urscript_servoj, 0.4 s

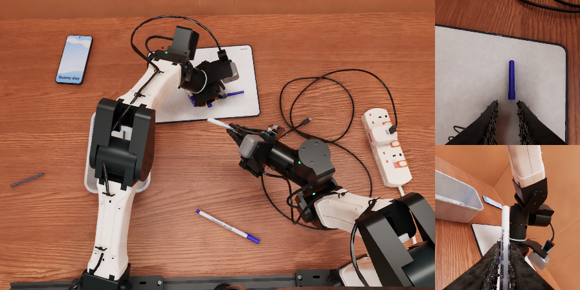R joints 25 90 21 65 -31 -40, 316 -18 175, 59 81 -6, 65 -43 62, 8. L joints -17 142 110 -38 35 56, 492 0 23, 11 -63 -77, -98 -19 1, 19. Camera 7 24 905, 35 -1 -93, -3 -100 0
servoj([0.4291, 1.5768, 0.3603, 1.1366, -0.5335, -0.7053]) # right
rq_move(234) # right
servoj([-0.2952, 2.4778, 1.9208, -0.6582, 0.6032, 0.9762]) # left
rq_move(204) # left

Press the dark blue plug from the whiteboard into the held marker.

servoj([0.4312, 1.5792, 0.3569, 1.1422, -0.5232, -0.9253]) # right
rq_move(255) # right
servoj([-0.3032, 2.4919, 1.9196, -0.6462, 0.6033, 0.9767]) # left
rq_move(203) # left
